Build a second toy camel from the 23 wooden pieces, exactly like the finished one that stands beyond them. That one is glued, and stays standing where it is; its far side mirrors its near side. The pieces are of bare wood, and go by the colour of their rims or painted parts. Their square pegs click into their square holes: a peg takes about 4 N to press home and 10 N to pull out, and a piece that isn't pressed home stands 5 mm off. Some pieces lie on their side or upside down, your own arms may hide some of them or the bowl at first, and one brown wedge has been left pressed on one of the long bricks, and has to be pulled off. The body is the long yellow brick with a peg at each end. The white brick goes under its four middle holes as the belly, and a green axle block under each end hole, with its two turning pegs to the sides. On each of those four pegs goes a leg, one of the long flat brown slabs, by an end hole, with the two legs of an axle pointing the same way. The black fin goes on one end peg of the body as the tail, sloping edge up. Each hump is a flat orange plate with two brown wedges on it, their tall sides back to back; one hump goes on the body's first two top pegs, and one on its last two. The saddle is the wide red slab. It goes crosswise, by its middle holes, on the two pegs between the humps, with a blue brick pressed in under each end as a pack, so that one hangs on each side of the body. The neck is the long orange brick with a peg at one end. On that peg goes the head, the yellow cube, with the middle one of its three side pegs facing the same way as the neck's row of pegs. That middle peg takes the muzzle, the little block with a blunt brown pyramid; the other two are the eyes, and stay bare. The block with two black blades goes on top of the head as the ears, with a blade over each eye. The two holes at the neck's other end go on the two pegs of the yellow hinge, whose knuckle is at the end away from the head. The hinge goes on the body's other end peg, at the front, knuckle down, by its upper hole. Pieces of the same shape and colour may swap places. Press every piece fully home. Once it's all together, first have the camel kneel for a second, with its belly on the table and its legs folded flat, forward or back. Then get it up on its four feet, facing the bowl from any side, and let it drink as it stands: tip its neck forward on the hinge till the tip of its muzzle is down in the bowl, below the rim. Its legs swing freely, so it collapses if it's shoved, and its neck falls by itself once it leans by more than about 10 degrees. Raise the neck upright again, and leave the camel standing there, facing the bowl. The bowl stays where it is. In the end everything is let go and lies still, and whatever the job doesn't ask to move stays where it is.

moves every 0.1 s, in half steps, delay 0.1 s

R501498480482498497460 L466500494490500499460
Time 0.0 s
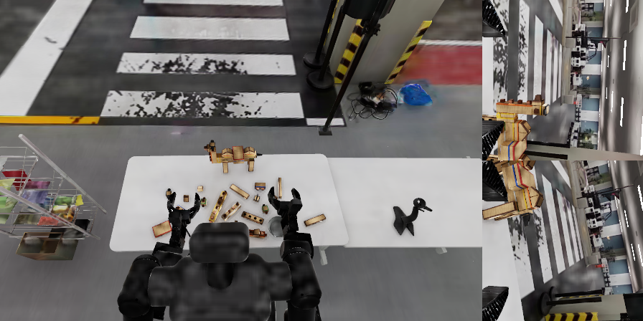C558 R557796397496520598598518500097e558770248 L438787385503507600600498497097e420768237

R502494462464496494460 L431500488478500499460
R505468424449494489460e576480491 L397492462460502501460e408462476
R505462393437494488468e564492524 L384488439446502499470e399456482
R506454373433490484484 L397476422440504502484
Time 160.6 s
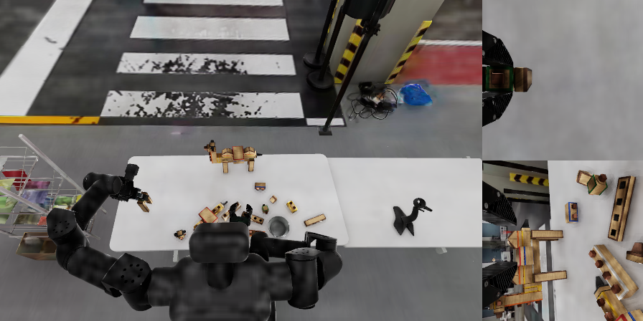C558 R506802371508550586400498510047e585758301 L375817386506597525599499484031e367714303

L470512494
L482516495
L484522497
L484524495
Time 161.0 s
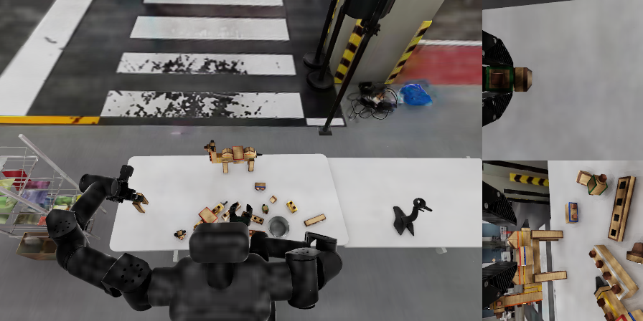C558 R506802371508550586400498510047e585758300 L368820386505597525599499484031e367714303

Re499508484 L488520495
Re499508482 L492518495
L494514494
L496514494
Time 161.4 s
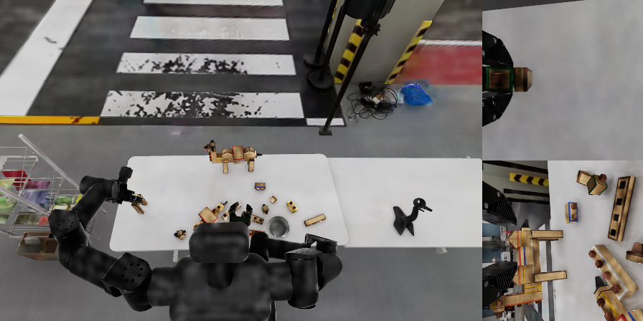C558 R506802371508550586400498510047e585759299 L366823386505597525599499484031e368716304

L498516498
L500518496
L500512496
L500506496
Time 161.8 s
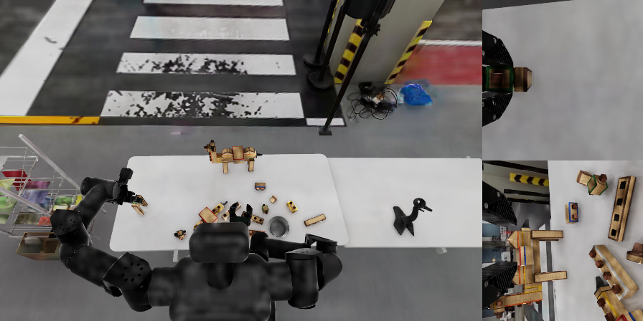C558 R506801371508550586400498510047e585759298 L366826386505597525599499484031e369717304

Re499506490
Re499504490
hold
hold
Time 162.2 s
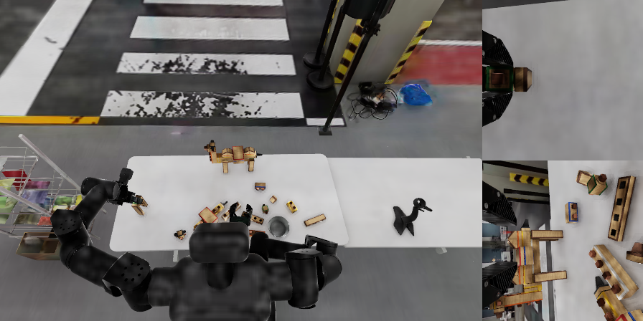C558 R506802371508550586400498510047e585760297 L366826385505597525599499484031e369717304

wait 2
L504512498500500498490
L508522495
L508522494
L508516495
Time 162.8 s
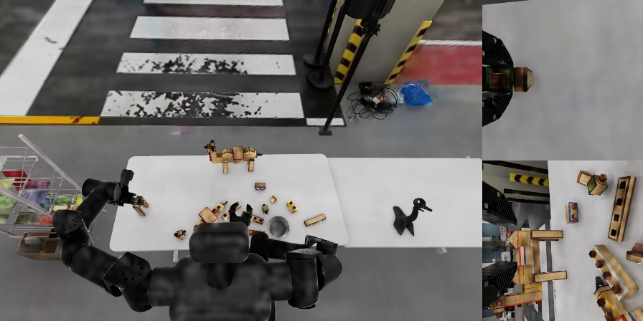C558 R506802371508550586400498510047e585760297 L366829385506597525599498484031e369718305

L506508500
L508506499
L518506495
L528506492
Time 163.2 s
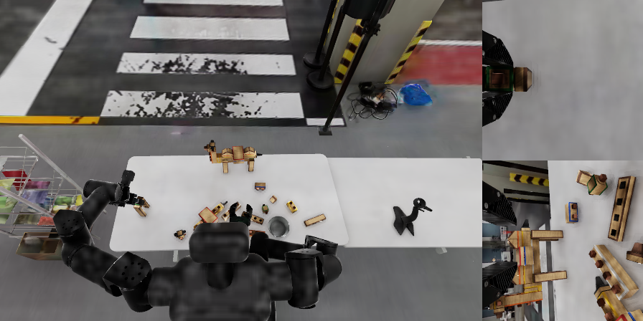C558 R506802371508550586400498510047e585760297 L367830385505597525599499485031e369718305

L535506490
L537506488
L539508485
L535506486
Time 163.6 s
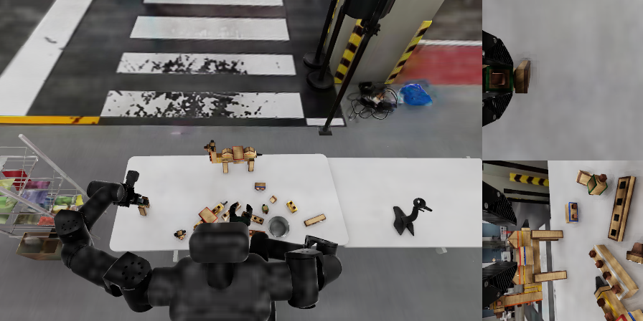C558 R506802371508550586400498510047e585760297 L374830385506596526599498485031e369719304

L537508486
L541510485
L547516487
L552520491
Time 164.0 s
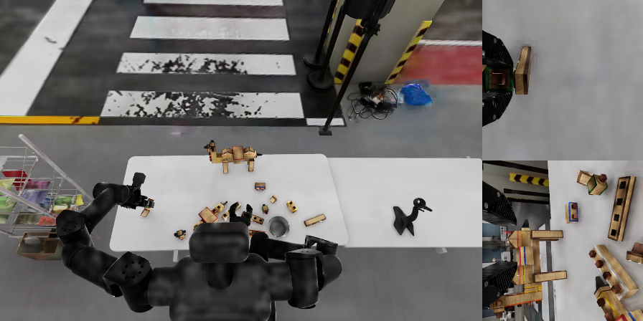C558 R506802371508550586400498510047e585760297 L381831382506597525599498485031e369720304

L552524491
L550526491
L546530491
L544534491
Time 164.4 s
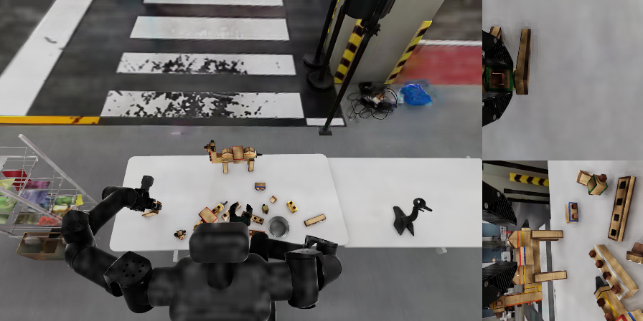C558 R506802371508550586400498510047e585760297 L390836381505597525599498485031e371723304

L540536491
L536540492
L528542492e516532503
L520538493e514530499
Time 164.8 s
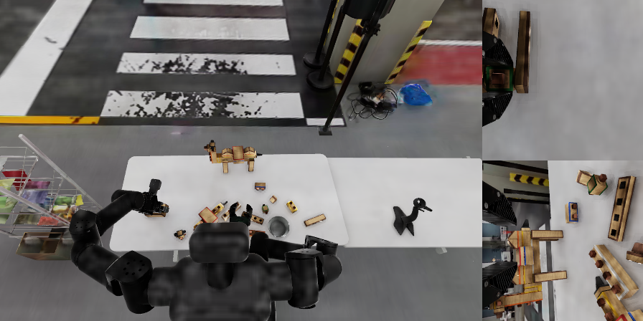C558 R506802371508550586400498510047e585760297 L398844380506597525599498484031e373727306

L512524495
L506520498
L504518500
L506520498
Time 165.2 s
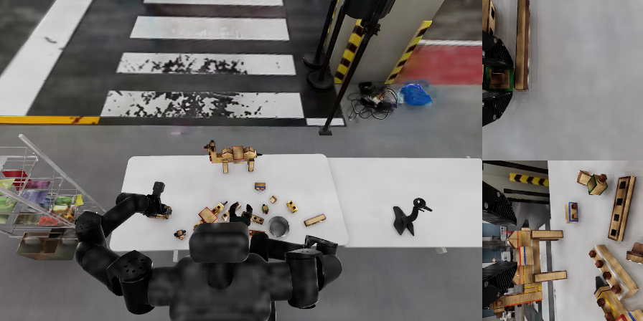C558 R506802371508550586400498510047e585760297 L400849379506597525599498484031e375731307

L506514498
L504512498
L504514500
L504514498
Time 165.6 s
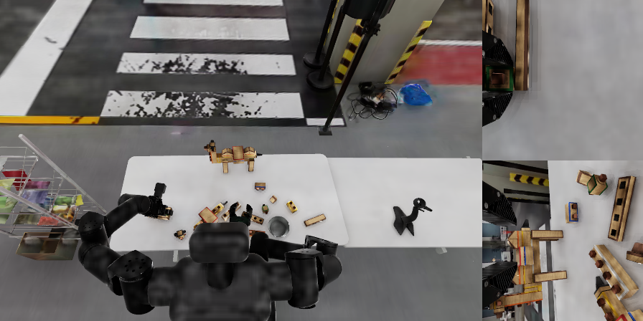C558 R506802371508550586400498510047e585760297 L401852379506597525599498484031e377733307

L502512498
L502510498
L500506498
hold
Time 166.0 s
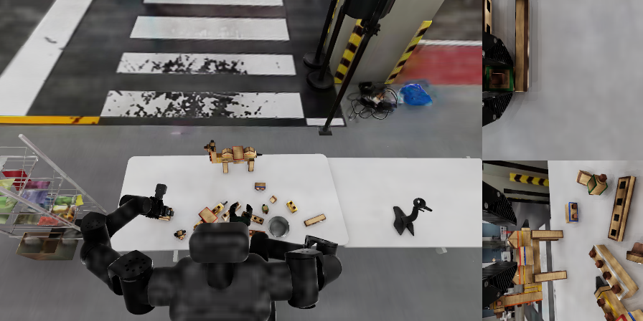C558 R506802371508550586400498510047e585760297 L402854379506597525599498484031e378734308

hold
hold
R516516523496498500540 L500502500500502500517
R531532546490498501540 L500502500500502500517
R557546577490500497532 L500502498500500500514
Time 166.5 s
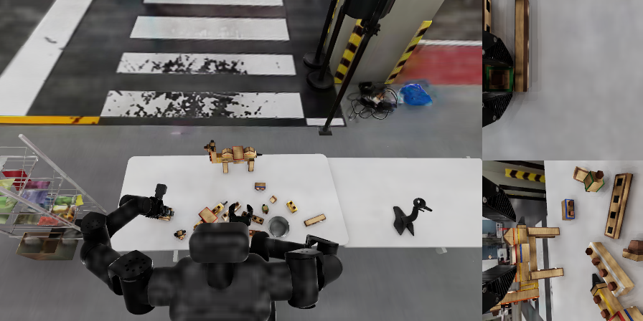C558 R506804373505553585400498508064e586759298 L402854379506597525599498484037e378734308

R562554592490498499514 L500500500500500500506
R572560598490500497500 L500484496
R573560600492500497500 L500468496
R568562598492500497500 L508440497498492498500
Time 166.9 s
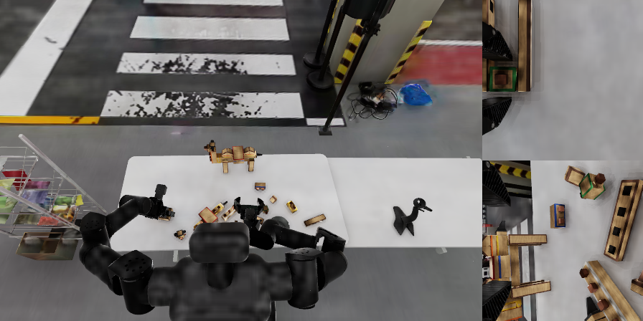C558 R517816389503560580400498505088e589754302 L401852378506597524599498484046e377733307

R570566596490500497500 L518422495496484498500
R564568596490500497500 L560420502494466496500
R562568594490500497500 L603426505490450495500
R554576589490500499500 L633446508488448495500
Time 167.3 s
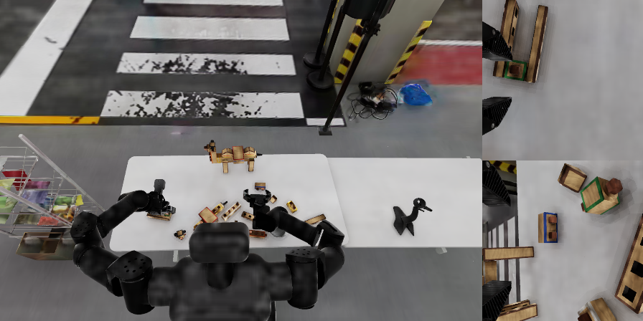C558 R528831407501567575400499503088e587753308 L408838377502598520600497505047e375730306

R550582585490500499500 L635460505486450495500
R532564556494502496500 L640476503486448493500e562562526
R518540531 L639484505486446495500e576568527
R505518512 L636516501483442491500
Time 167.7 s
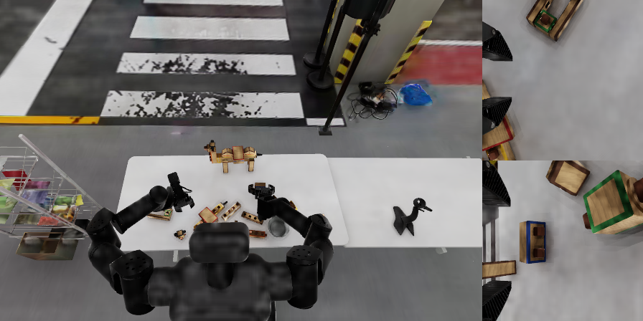C558 R535844420501571571400499502088e577754316 L431831378498599511592498539047e382737311

R506506506 L623542504484438493500
R506498506 L564550500490462497500
R504498504 L522544497496490498500
R504498504 L490526501
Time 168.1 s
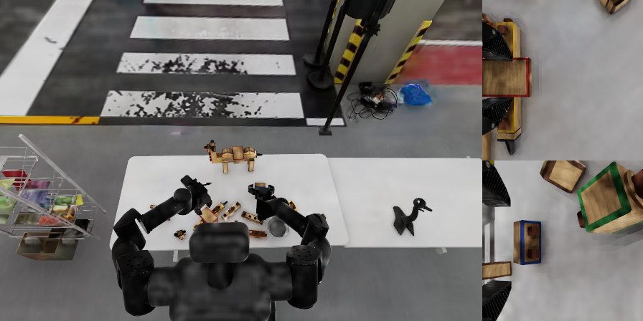C558 R535847421502571571400500502088e575754316 L454838378501600501571499570047e400749316

R504498504 L498510498
R504498502
hold
hold
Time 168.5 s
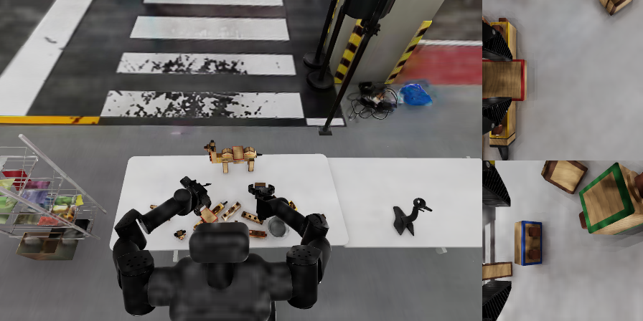C558 R535847421502571571400500503088e575754316 L454840378500600500571500571047e401750316

hold
hold
R499516508 L500518502500500500540
R501528514 L500532502500500500540
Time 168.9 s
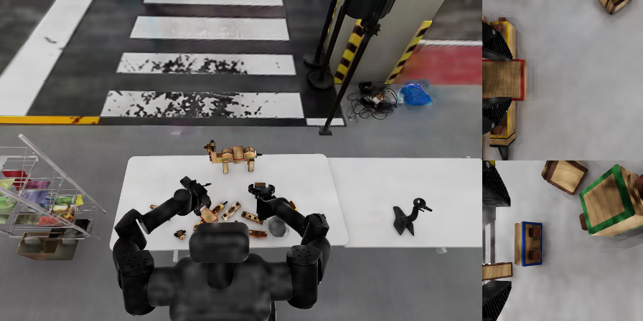C558 R535847422502571571400500502088e574754317 L454840378500600500571499571051e401750316

R501528510 L500530498500500502531
R505522510 L498524498500500502514
R503520510 L500522500
R503520508 L500520500
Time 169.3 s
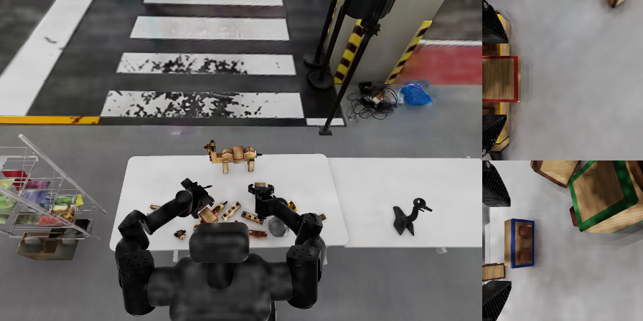C558 R535852424502571571400500502088e569755318 L454846379500600501571500570087e404751316

R502514504 L500514500
R500512504 L500512500
R500512506 L500512500e503494508
R500514506 L502512498e503494508
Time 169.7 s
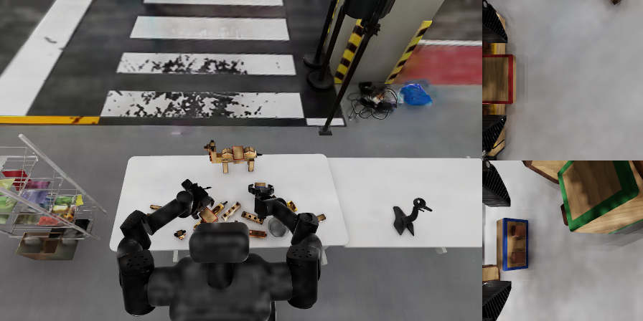C558 R535854425502571571400500503088e565756319 L454849378500600500571500570087e405752316

R502512504 L498508502
R502510504 L500508504
R500506502 L502504504
hold
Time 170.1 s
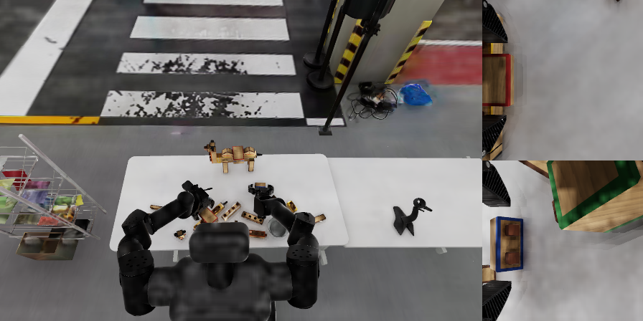C558 R535856426502571571400500503088e562756320 L453851378499600500571500570087e406751317

hold
hold
hold
hold
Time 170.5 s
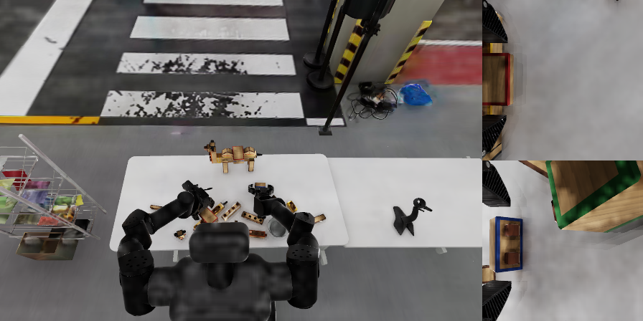C558 R535857426502571571400500503088e562756320 L454851378499600500571500570087e406751317

hold
R500500500500500500461 L500500500500500500461
R500500500500500500461 L500500500500500500461
R500500500500500500467 L500500500500500500468
R500500500500500500484 L500500500500500500485
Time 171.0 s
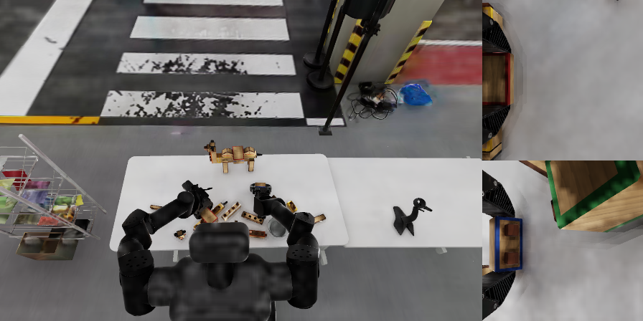C558 R535857426502571571400500503064e562756320 L454851379500600500571500570063e406751317

R500500500500500500486 L500500500500500500486
R500500500500500500486 L500500500500500500486
R500500500500500500486
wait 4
R500484500 L500486500
R500468500 L500472500
R481442491498504504490 L492442503
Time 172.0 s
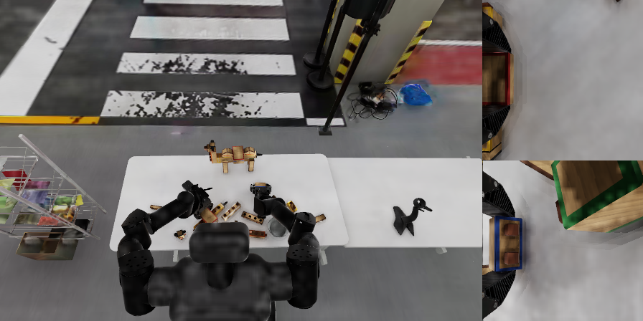C558 R535855426502571571400501503063e564756320 L454850378499600500571500570063e405751317

R459424483499508508490 L484420503
R430436470492524529490 L458406507
R419462457483540547490 L438402504
R417476457481546551490 L416406505
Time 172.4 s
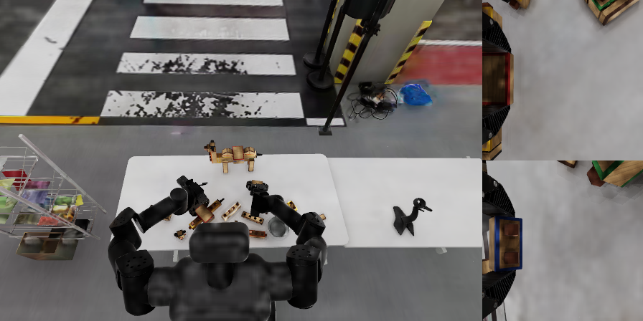C558 R527843422502575566402488517063e570756317 L447835377499600499571501570063e395746315

R417482459481546549490 L414412506
R419488457481548549490 L410418504
R419490455481548551490 L406420504e434434476
R421496455481548551490 L418434503e447438479
